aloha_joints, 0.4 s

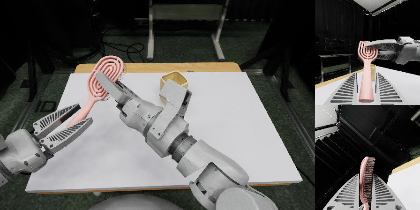R joints -71 7 5 -84 36 -37 29, 458 28 243, 75 66 4, 45 -47 -76, 34. L joints 76 17 0 -71 -16 -9 -52, 402 101 172, 68 -74 -1, -74 -68 1, 51. Camera 96 -74 564, 65 -4 -76, -4 -100 2
[1.319, 0.288, 0.008, -1.236, -0.284, -0.160, -0.913, 0.42, -1.239, 0.114, 0.082, -1.469, 0.630, -0.646, 0.506, 0.29]

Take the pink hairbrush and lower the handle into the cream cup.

[1.349, 0.304, -0.012, -1.269, -0.297, -0.152, -0.928, 0.46, -1.239, 0.114, 0.082, -1.469, 0.630, -0.646, 0.506, 0.00]
